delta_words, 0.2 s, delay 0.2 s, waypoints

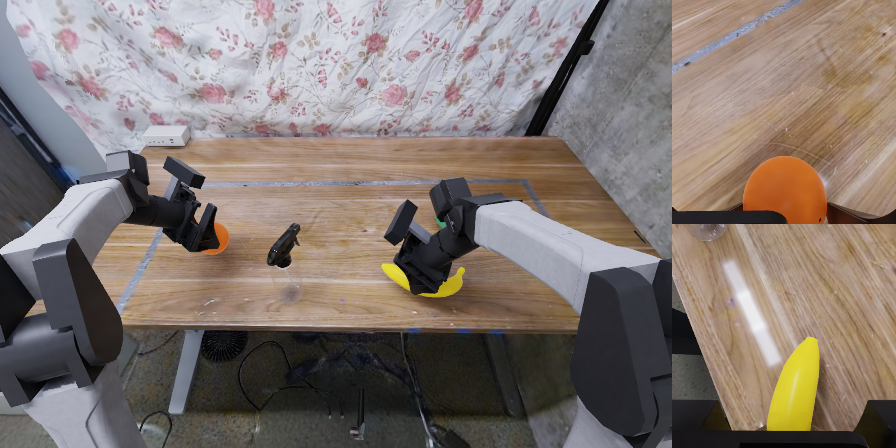R 166 575 366, -44 88 19, 44 3 90, 35. L -297 537 466, 46 72 52, 77 -2 -64, 69. Camera 632, -1 73 68, 100 1 0

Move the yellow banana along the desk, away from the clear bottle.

R right 2 up 19 near 2 tipaway 1 cw 1 close 24 L left 1 up 4 tipaway 0 close 25
